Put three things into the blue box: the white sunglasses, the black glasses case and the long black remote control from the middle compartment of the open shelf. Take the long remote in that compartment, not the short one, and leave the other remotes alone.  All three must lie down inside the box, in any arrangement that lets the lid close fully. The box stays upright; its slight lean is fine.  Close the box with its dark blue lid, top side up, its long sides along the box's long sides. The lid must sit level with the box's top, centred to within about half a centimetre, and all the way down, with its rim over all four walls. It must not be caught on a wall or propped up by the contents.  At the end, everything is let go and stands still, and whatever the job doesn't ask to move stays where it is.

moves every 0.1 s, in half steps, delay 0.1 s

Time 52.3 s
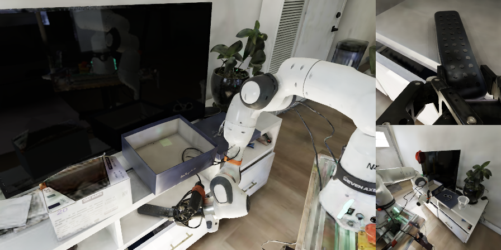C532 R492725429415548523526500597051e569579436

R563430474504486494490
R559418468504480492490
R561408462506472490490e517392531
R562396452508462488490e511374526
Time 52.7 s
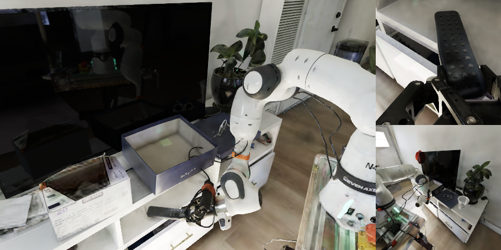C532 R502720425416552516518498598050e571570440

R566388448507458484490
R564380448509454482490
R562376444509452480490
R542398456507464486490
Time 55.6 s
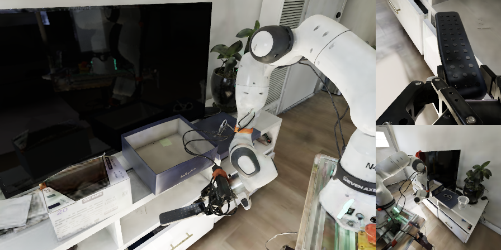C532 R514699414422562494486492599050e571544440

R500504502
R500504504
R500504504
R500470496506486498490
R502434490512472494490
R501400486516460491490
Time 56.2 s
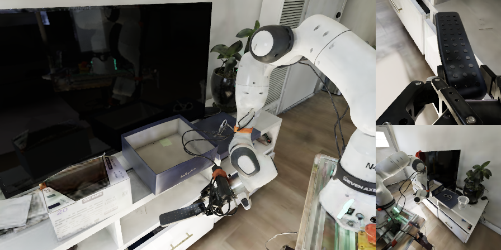C532 R514698413423563491480490598050e571540438

R501376484518454489490
R501364484520452489490
R501362482520452487490
R497364484520454487490
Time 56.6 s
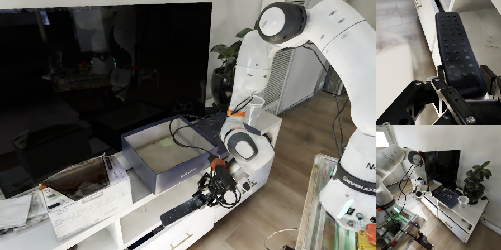C532 R514682411431569479456482588050e572524432

R494366488520456487490
R484368497520456487490
R478370503520458487490
R470372511520458489490
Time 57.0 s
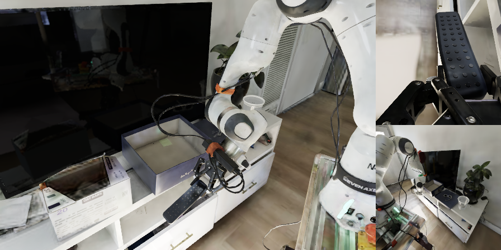C532 R512664411443576470433477571050e575506421

R465374515520460489490
R459376519522460487490e538414401
R457376520522460487490e539422403
R455376518522460487490
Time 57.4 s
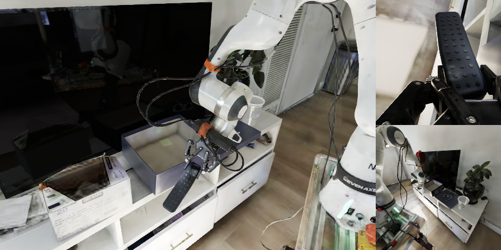C532 R505647415455583468417474549050e580494409

R457378520522462487490
R461382521520462487490
R463386521517462485490
R459398527517462485490
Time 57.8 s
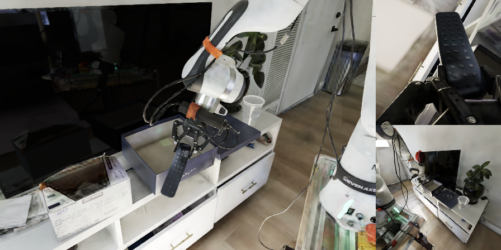C532 R497629419467590472406474524050e585486399

R453408534517462485490
R447426540517462483490
R444442546519462483490
R438462552519462481490
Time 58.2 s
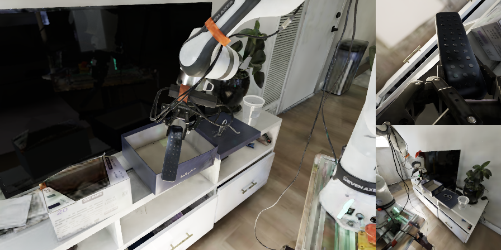C532 R490616424479595479403478499050e587484395

R434476558521462481490
R428494563523464481490
R424508569523464481490
R428528567521468481490
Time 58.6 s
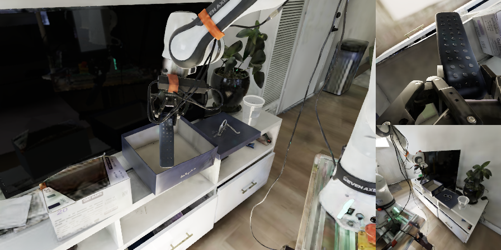C532 R482610432488599491404486475050e583486396

R432544564519472481490
R444570556513478484490
R454592548509484486490
R469580535504490488490
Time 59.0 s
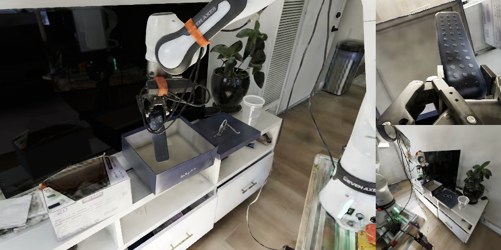C532 R474615438494600499408494461050e575492399

R475588529502494492490
R477592527502498494490
R479598525
R481608523
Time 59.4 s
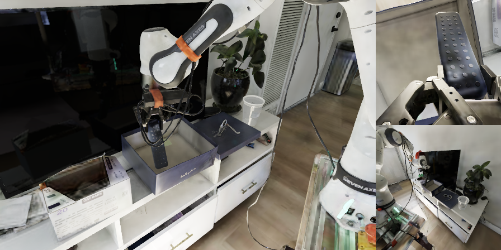C532 R472627441496600500409496460050e568499403

R483614523
R479602533
R476590543
R468576559
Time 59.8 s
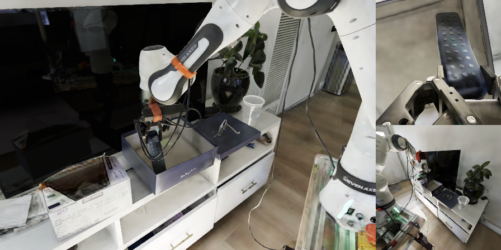C532 R471640443496600500408497460050e562507406

R463570571
R461572577
R463578579
R467586571
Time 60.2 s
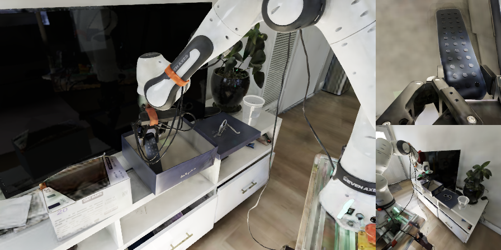C532 R466646452495600501408496460049e558515410

R470594563498498494490
R474594549496498494490
R479594539496498494490
R483588529496500494490
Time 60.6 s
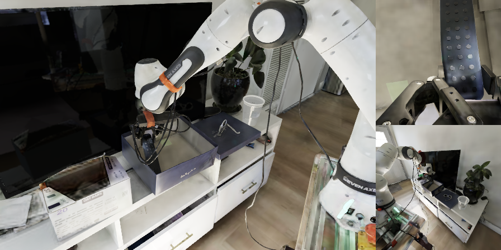C532 R462655460495600502409496459049e554525414

R487584524496500494490
R491578520496500494490
R495572518496500494490
R499564516496500494490
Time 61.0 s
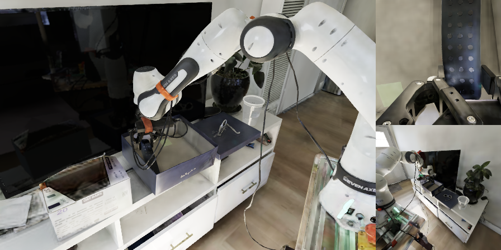C532 R460662463495600502409496459049e552533415

R500552512496500494490
R502546508496500494490
R504544508496500494490
R504546508496500494490
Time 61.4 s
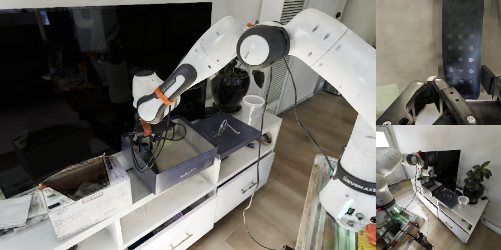C532 R459666464495600502409496459048e551537416

R504548508496500494490
R504548508496500494490
R506544506496500494490
R506540506496500494490
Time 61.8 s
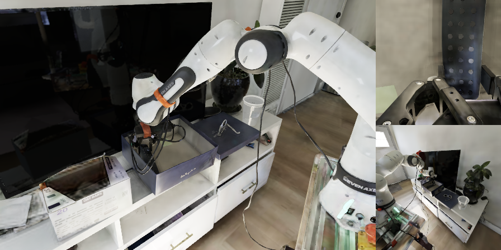C532 R459668464495600502409496459048e551540417

R508534504496500494490
R508532504496500494490
R510530504496500494490
R510528502496500494490
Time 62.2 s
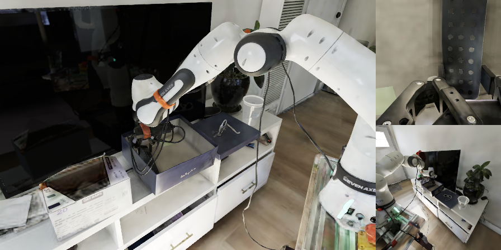C532 R458669465495600501409496459048e550541417

R510528502496500494490
R510528502496500494490
R510528502496500494490
R510528502496500494490
R510528502496500496490
R508524502
R508518502
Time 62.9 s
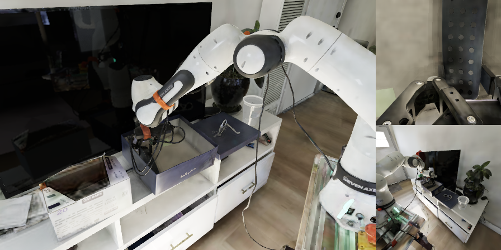C532 R459671465496600501409497459048e550543417

R506514500
R506510500
R506510500
R506510500
R506510500
R506510500
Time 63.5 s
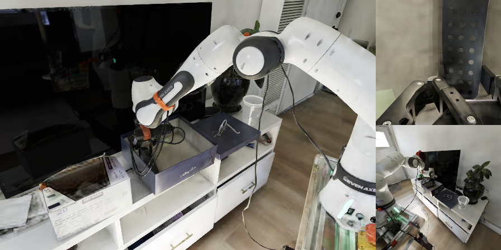C532 R459671465496600500409497459048e550543417

R506510500
R506510500
R506510500
R506510500
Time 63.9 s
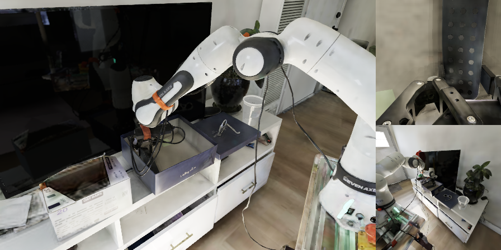C532 R459671465496600499409496459048e550544417

R506510500
R506508500
R506508500502500498516
R506508500502500498516
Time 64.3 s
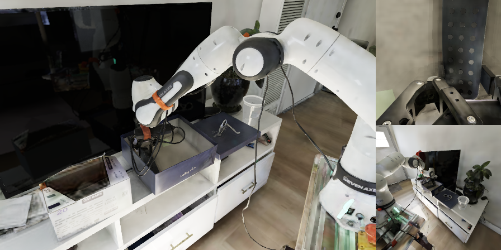C532 R459671465496600499409496459048e550544417

R506508500502500498516
R504506500500500498511
R496494498
R490486498
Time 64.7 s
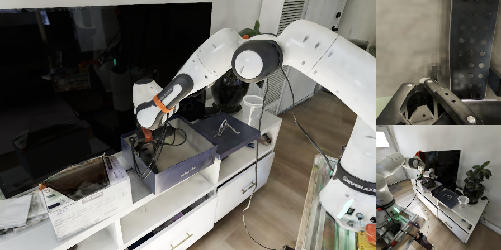C532 R461674465498600499409498459064e550545417

R490484498
R490484498
R492486498
R492486498
R494486498
R494486498
R496456496
R498426492
R502380488
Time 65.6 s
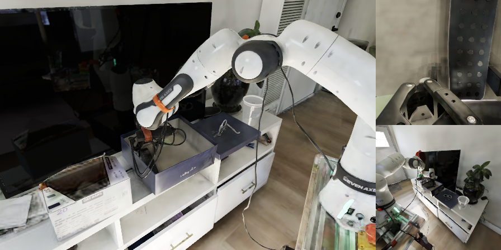C532 R460673466498600500409498459065e550543417

R509342482
R527326481500502500500
R533364479
R547372480498504498500
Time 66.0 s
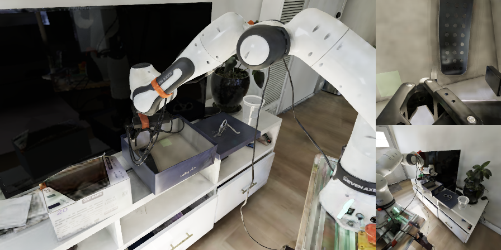C532 R458654467496600501409497459065e552533415

R572396493498512496500
R590404509498518496500
R605422522498522496500
R611440528496526498500
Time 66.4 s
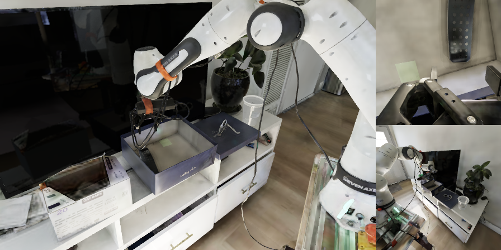C532 R466643470497600501407498464065e557522414

R611454528496526498500
R582464511498520500500
R576468511500522502500
R573468513500524504500
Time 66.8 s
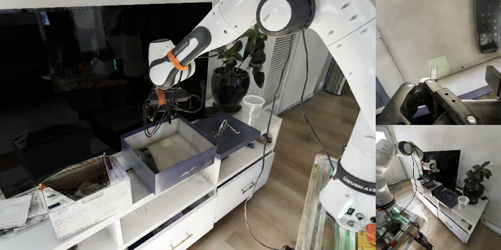C532 R479640477500600500403500474065e562515416

R581466521500526504500
R567468516500520504500
R571466519502522504500
R571466521502522504500
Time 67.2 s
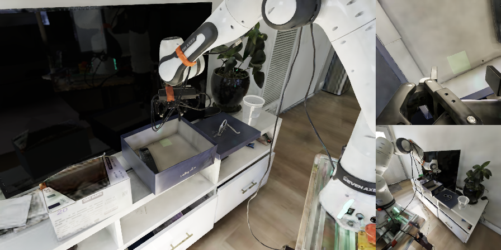C532 R489638483500600499401500483065e566511417

R579466525502526504500
R565470518500520504500
R567468520500522504500
R569468522502522504500
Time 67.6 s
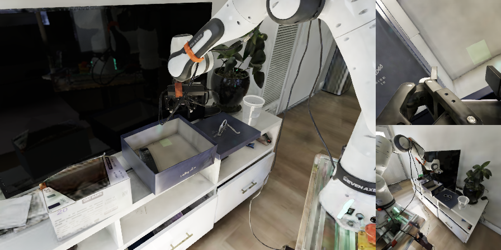C532 R499637489501600499400501493065e569508418

R577468525502524504500
R561470516502520504500
R563470518502522506500
R565470520502524506500
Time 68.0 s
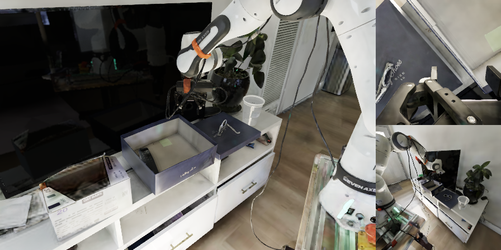C532 R509636496501600499400501503065e572506420

R575470527502526504500
R561470518502520504500
R563470520502522504500
R565470520502522504500
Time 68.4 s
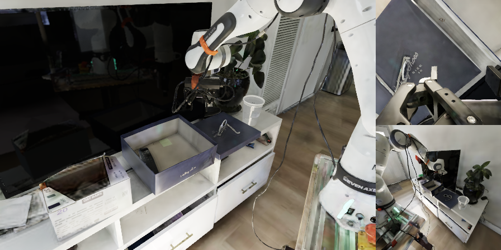C532 R519634503501600499401501512065e576505421

R573470525502526504500
R559472516502520504500
R561472518500522504500
R563472520500522504500
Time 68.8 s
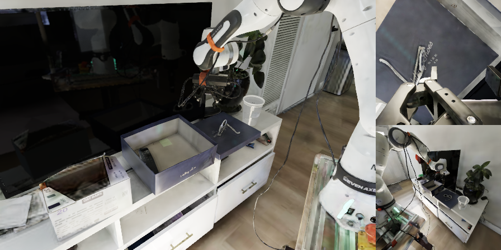C532 R529633509501600500402501522065e579504423

R571470525500526504500
R559472514500520502500
R561476516500522502500
R563482516498522502500
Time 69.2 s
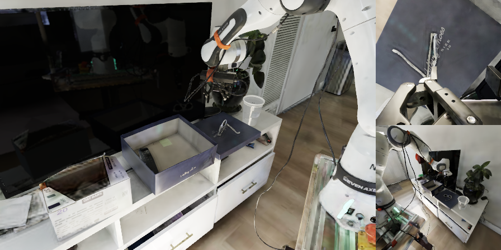C532 R540632516501600500405501531065e581503425

R561484516498524502500
R555512514498520502500
R542534508498518502500
R526542501498514502500
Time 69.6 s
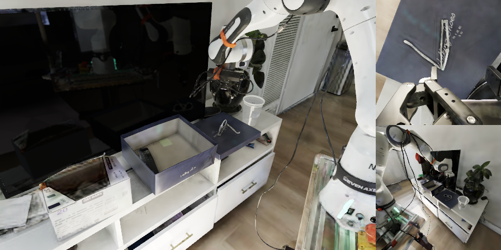C532 R549633520501600499408501540065e583504427

R510550500500508502500
R498546500502506502500
R492540502504504504500
R488534502504504504500
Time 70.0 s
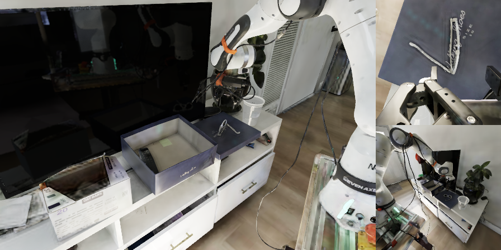C532 R552641519502600498409503542065e583507429

R486526503504502504500
R484520503
R484516503504502506500
R484514503502502506500
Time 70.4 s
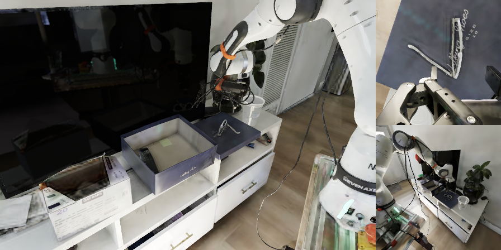C532 R552646519502600498410503543065e581510431

R486514503502502506500
R486512505
R486506505
R486502505
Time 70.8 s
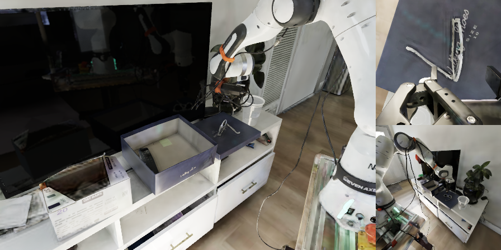C532 R552648519502600498410503543065e581511431

R486498503504500506500
R486496503504500506500
R486494503
R488494500
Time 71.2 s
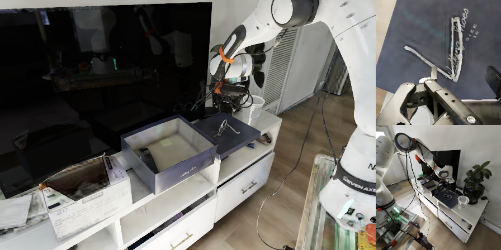C532 R552649520502600499410502543065e581512432

R488494500
R488494500
R488494500
R488494500
R490494498
R494494496
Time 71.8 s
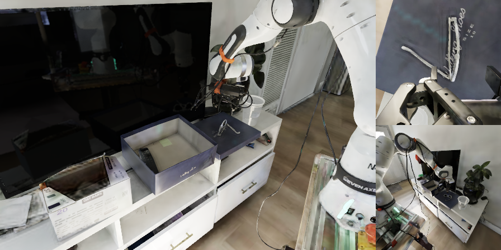C532 R550649520500600500410500543065e581512432

R498494496
R502494494
R502494494
R504494494
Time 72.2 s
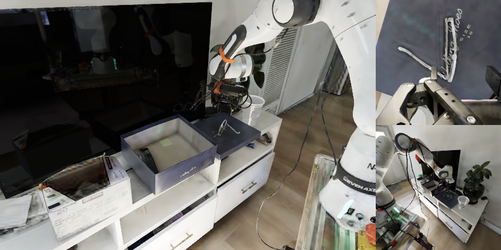C532 R550649521499600500410499543065e581513433

R504494494
R504494494
R504494494
R504494494
R504524494
R504554492
R504560494
R504578498
R502588504
R500586506
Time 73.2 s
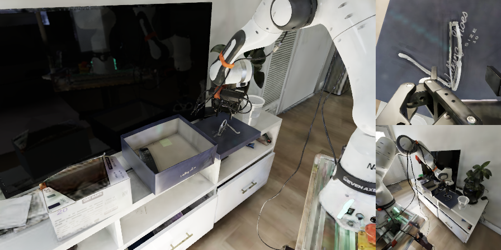C532 R551657518500600500410500543065e581516434

R496582510
R495576514
R493572518
R493554518
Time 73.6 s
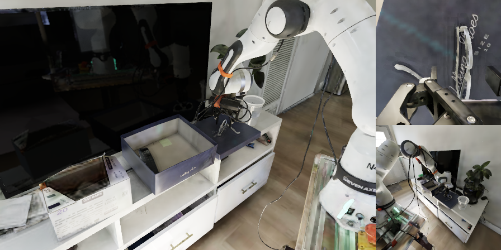C532 R552667517500600500410500544065e579521437

R493538518
R493524516
R493516516
R493514514
